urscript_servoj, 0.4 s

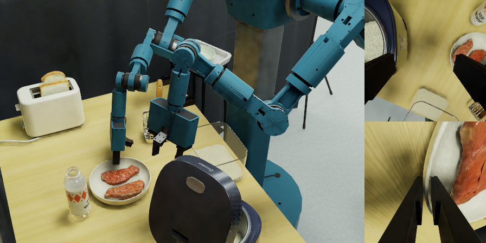R joints 136 -106 44 46 18 -73 74, 567 -107 27, 25 15 -96, 47 85 25, 9. L joints -133 -97 139 -90 -17 116 -65, 572 200 265, 25 5 -97, 19 -98 0, 72. Torso joints 312. Base. Head -3 53. Camera 1151 981 1170, -49 -61 -62, -78 63 0
servoj([2.3756, -1.8576, 0.7742, 0.7953, 0.3212, -1.2821, 1.2918]) # right
rq_move(224) # right
servoj([-2.3254, -1.6985, 2.4228, -1.5692, -0.2917, 2.0229, -1.1281]) # left
rq_move(0) # left
set_torso([0.312])
set_base([0.000, 0.000, 0.0000])
set_head([-0.0451, 0.9177])

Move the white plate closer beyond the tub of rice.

servoj([2.3795, -1.8563, 0.7754, 0.8359, 0.3213, -1.3283, 1.2960]) # right
rq_move(255) # right
set_base([0.000, 0.000, 0.0002])
set_head([-0.0433, 0.9169])
